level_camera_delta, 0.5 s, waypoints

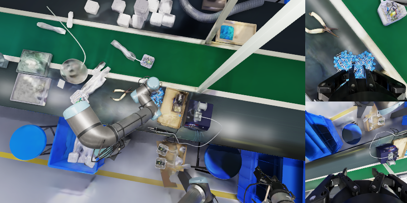R 575 910 -214, 24 87 42, -87 -1 49, 88. L -1 1276 280, 0 100 0, 75 0 66, 32. Camera 1338, 0 99 17, 100 0 0

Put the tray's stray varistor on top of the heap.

R500500500500500500501 L501489500500500500501
